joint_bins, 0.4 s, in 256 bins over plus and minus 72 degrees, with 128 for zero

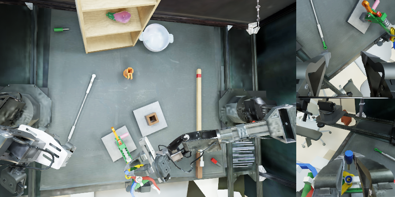R joints 15 16 17 -30 -20 26, -201 97 187, -43 86 -27, 89 45 1, 12. L joints -33 -48 42 2 71 86, -97 288 225, -19 -37 -91, -45 -79 41, 55. Camera -4 200 850, 6 -26 -96, -1 -97 26

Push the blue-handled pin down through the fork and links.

128 127 129 129 128 127 2 128 128 128 128 128 128 230
